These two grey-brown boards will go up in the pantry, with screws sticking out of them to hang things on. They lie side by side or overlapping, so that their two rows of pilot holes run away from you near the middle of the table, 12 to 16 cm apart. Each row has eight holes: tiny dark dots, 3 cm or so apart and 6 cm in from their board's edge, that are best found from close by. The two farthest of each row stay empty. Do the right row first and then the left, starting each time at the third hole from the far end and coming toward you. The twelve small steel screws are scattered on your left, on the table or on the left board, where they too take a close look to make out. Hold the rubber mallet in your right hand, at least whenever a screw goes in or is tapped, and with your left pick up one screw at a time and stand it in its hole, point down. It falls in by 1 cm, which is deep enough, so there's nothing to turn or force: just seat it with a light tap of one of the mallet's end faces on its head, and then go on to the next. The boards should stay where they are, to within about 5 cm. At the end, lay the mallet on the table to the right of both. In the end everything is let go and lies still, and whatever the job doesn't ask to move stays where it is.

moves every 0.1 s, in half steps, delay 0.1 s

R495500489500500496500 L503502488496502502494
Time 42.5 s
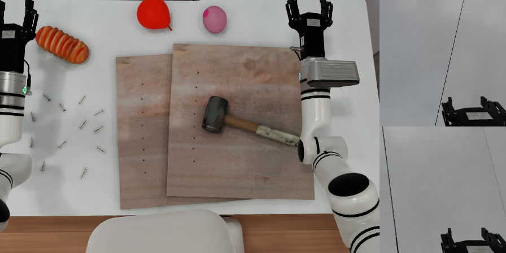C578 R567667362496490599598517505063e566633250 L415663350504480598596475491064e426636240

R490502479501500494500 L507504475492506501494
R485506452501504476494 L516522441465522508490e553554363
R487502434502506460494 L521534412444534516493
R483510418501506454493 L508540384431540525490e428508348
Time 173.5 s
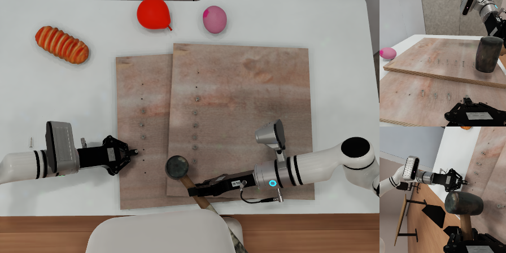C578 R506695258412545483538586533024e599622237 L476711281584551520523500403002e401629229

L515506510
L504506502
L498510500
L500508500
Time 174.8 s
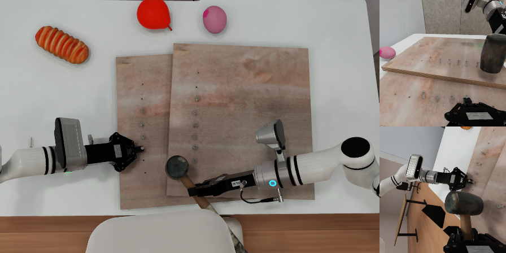C578 R506695258412545483538586533024e599622237 L478713283584551519523500403002e404631232

L500508500
L500506500
hold
hold
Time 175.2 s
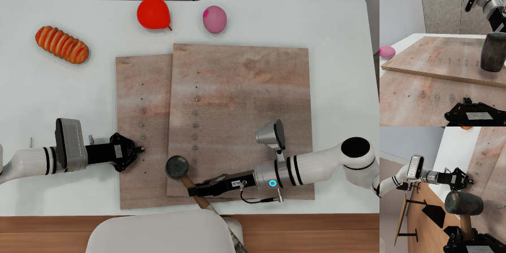C578 R506695258412545483538586533024e599622237 L478714283584551519523500403002e405631232

hold
L498500500500500502517
L498498500500500502517
L490496497500500500513
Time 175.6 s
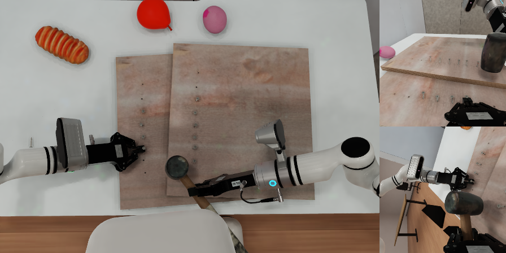C578 R506695258412545483538586533024e599622237 L479714283584551519523500403010e405631232

L484496496
L472484495
L461474492
L466480494
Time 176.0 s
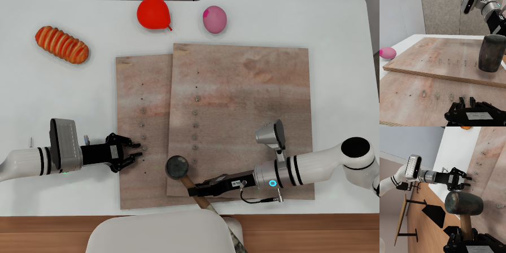C578 R506695258412545483538586533024e599622237 L475711282584551519522500402017e402630231

L480490498498498502500
L488488499482488500500
L480488496468476501500
L464486496449458503500
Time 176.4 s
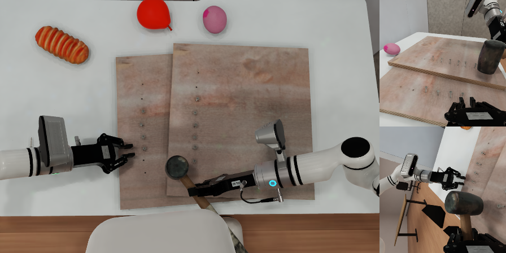C578 R506695258412545483538586533024e599622237 L472708281583553519528491405017e397626229

L456484495434444501500
L442484496430434501500
L436486495430428501500
L432488493432424499500e455414511
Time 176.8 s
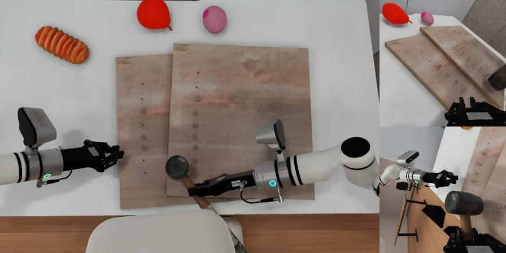C578 R506695258412545483538586533024e599622237 L464705280574563524562449441017e387615226

L430488497434422497500e464414518
L426490500436418493500
L426492498440416494500
L427498490441412490500
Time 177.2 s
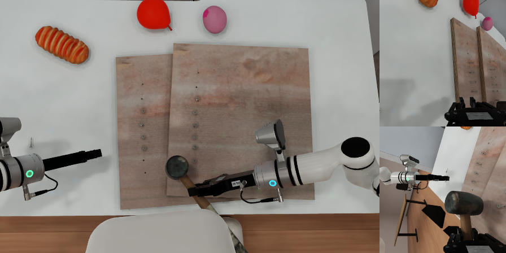C578 R506695258412545483538586533024e599622237 L451704278561573530573433514017e380600228

L428498494447412490500
L429504490449410489493
L433506489453408487493
R485500508 L435510487457404485495
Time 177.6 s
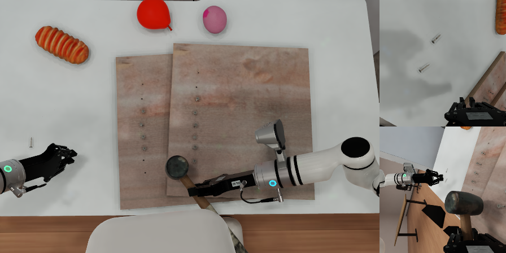C578 R506695258412545483538586533024e599622238 L437704277546581535535446577014e378592227

R472500515 L439512486459402484500
R449500529 L444516482462400480500
R436504535 L445518484466400480500
R434504535 L456524479470398479500e514576387
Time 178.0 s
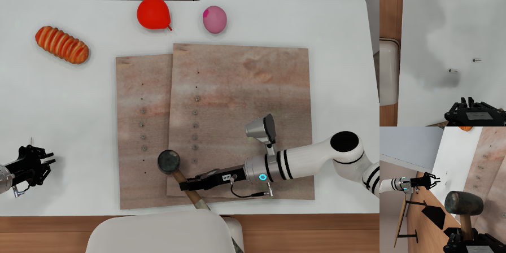C578 R500696262412545483538586532024e595624241 L425706276530587540466471589011e377593218

R441504530 L466526480474398479500e536606369
R451506525 L483538456473394471500
R455508521 L489534471482402476500
R466510517 L497524486492426481500e573588433
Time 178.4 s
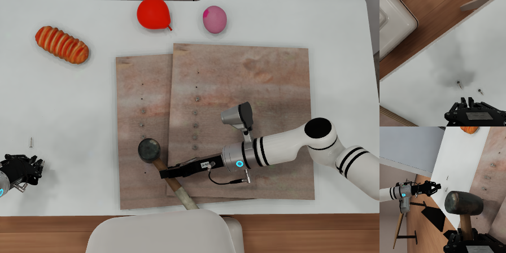C578 R490698268413546483538586533024e587626247 L416710275512590542411491544011e384610199

R475510511 L505520488496448485500e569570453
R483508506 L507514491497472492500
R490504503 L509508495498492496500
R494500499
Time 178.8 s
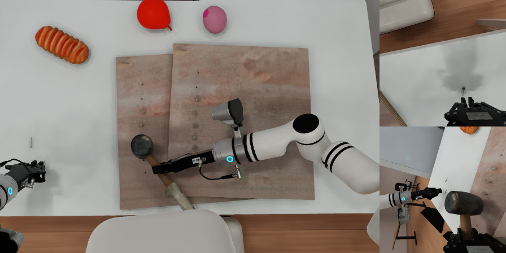C578 R486700270413545483538586533024e582628249 L416714274506590542401500515011e394622191

R496498500
R496498502
hold
hold
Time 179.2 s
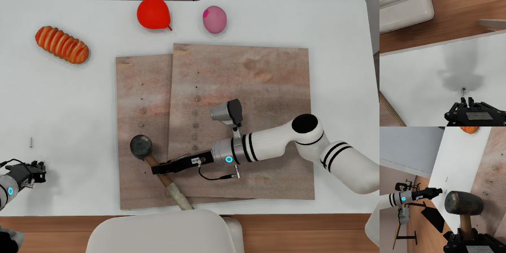C578 R486700270413545483538586533024e581628249 L416714274506590542401500514011e394622191

hold
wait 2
R502504500
R502510500500500498490
R502514500
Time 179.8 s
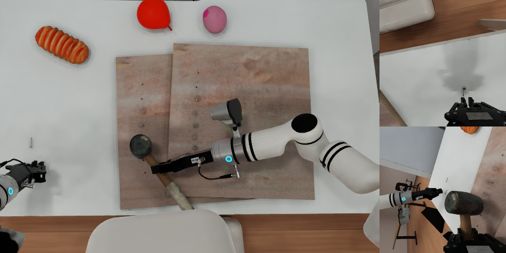C578 R485700270412545483538586533024e580628249 L416714274506590542401500514011e394622191

R502516498502500496490
R504514498502500496490
R508518499501502494490
R500500500500500500490
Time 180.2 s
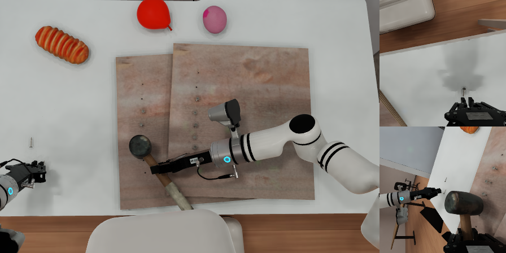C578 R485702270413546483538586534024e580629249 L416714274506590542401500514011e394622191

R500500500
hold
hold
R502490500498500502490
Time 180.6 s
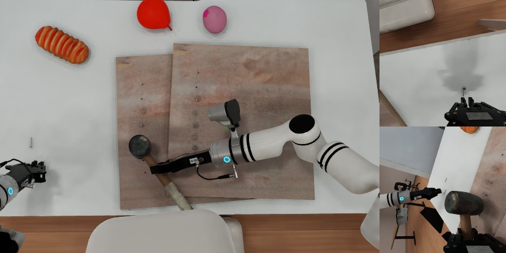C578 R485701270413546483538586534024e580629249 L416714274506590542401500514011e394622191

R504478500497500506490
R504482502
R504496502
hold
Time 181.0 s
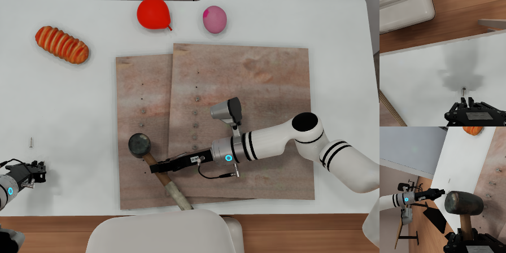C578 R485699270412543482536587534024e580628250 L416714274506590542401500514011e394622191

hold
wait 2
R504492496 L502510500
R509484493500498498490 L502518502
R533484475 L504522502
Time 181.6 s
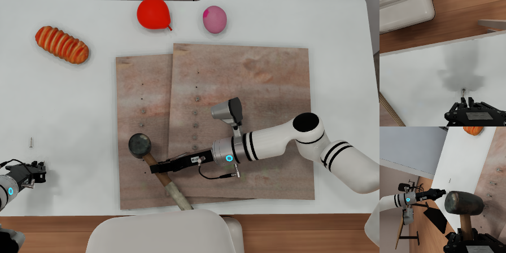C578 R485697270411543482536587533024e582628249 L416715273506591542401500514011e394622191

R554486464500496498490 L503522506
R580498446498496496490 L504518502
R591502439 L504514502e516514498
R587506437498496496490 L504510500e515512496
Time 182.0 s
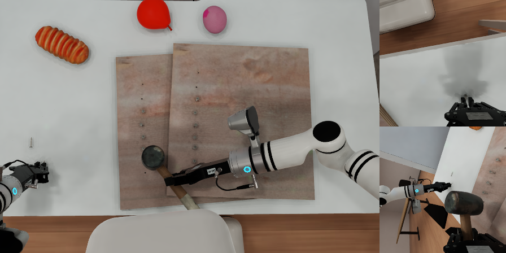C578 R495694261412543480535587535024e592625244 L416719274506591542401500514011e396624191

R576508448 L504508496
R541504472 L502508496498498500490
R515504490 L502508496498498500491
L500506496
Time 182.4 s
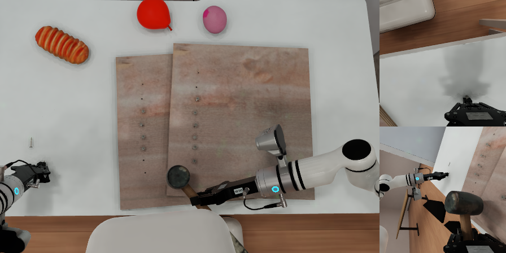C578 R507695253413545478536587535024e600622237 L416720274506590542401501513002e398625191

L500504496
L498504496
L498504496
L498504496
L498504496
L498504496
L498504496
L498496496
L498486496
L502476500498496496500
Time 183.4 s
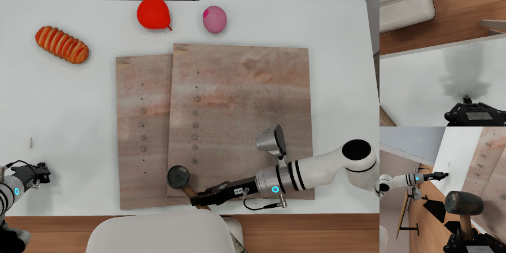C578 R507695253413545478536587535024e600622237 L416719273506591542401501513002e397625191

L504472502499492490500
L520456500494468465499
L534442500488446442499e491484487
L562442499479438431500e505502494
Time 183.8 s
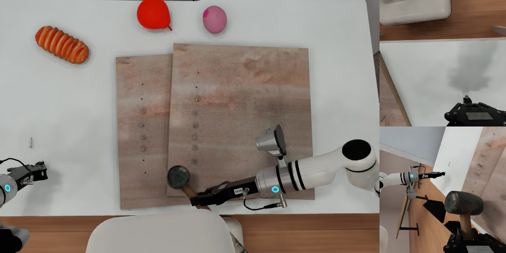C578 R507695253413545478536587535024e600622237 L419712274515590541402519495002e395623190

L587452495472436425500
L609464497466438426500
L615474500459438427500
L624486503455444429500e547552529
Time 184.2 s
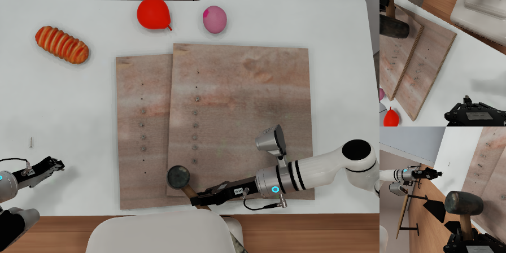C578 R507695253413545478536587535024e600622237 L436703272543583535438556445002e398625191

L624496503449446432500e557556532
L626506503441450433500
L618514506438454435500
L593524510436460441500
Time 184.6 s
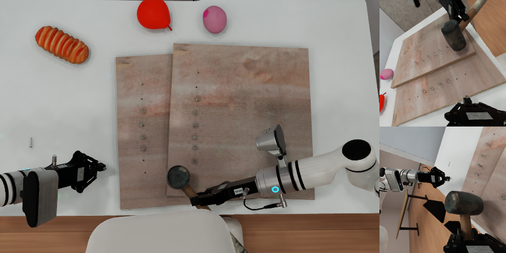C578 R507695253413545478536587535024e600622237 L460704272568568526494541409002e406635199

L580530508436464443500
L549522511458478463500
L531514507480492482500
L513504507495498493500
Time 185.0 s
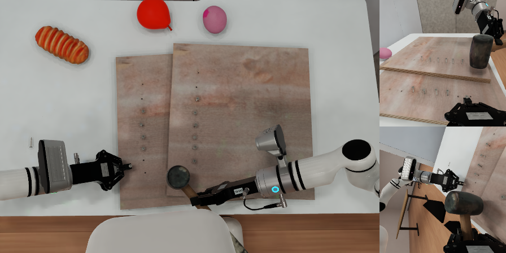C578 R507695253413545478536587535024e600622237 L472710272583553520522502403002e412639211

L508500503
L504498502
hold
hold
